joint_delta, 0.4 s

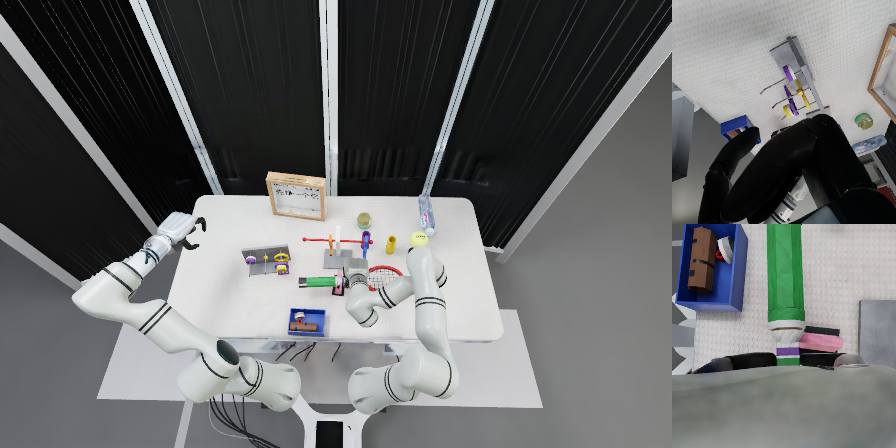R joints 82 -91 21 -113 18 87 -50, 376 -46 96, -12 49 -86, 99 4 -12, 20, tips -14 99 104, -32 120 134, -29 87 77, -41 86 60, -60 81 54. L joints -52 -35 28 -86 86 67 -36, 428 417 282, 7 -51 -86, 93 -26 24, 44, tips 19 90 117, 42 126 140, 36 84 80, 49 85 63, 64 81 53. Camera -173 -37 1255, 56 2 -83, 3 -100 -1

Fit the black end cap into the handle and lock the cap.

R499434461537427541534480t500500500i500499500 L500500500500500500500506t500501499i500500500l500500500
